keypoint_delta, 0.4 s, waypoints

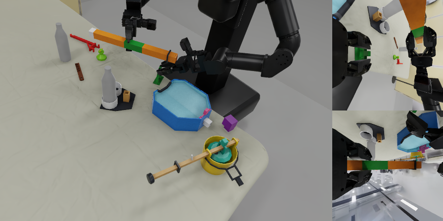R -95 628 998, 3 8 -100, -3 -100 -8, 33. L 68 783 1051, -82 50 28, 32 0 95, 38. Camera 865, 9 72 69, 99 -13 0

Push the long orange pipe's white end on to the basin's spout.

R500500500499468497501533503 L542475484501501504498500496
